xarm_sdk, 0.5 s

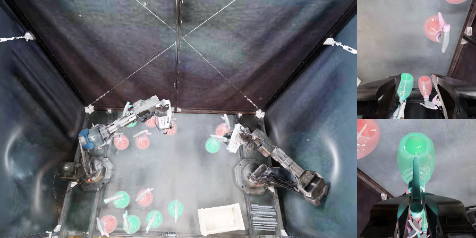R 155 -254 219, 19 48 -86, -91 40 2, 10. L 220 18 277, 0 -30 -96, 100 2 0, 51. Camera -229 8 1245, 44 -2 -90, 2 -100 3
right.set_servo_cartesian([155.0, -254.4, 219.3, 178.8, 30.9, -114.4])
right.set_gripper_position(140)
left.set_servo_cartesian([219.8, 17.6, 276.9, -179.9, 17.2, 91.2])
left.set_gripper_position(693)

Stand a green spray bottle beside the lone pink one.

right.set_servo_cartesian([158.4, -330.0, 200.6, 180.5, 31.2, -127.3])
right.set_gripper_position(3)
left.set_servo_cartesian([279.2, 79.0, 228.8, -180.4, 23.4, 103.8])
left.set_gripper_position(715)
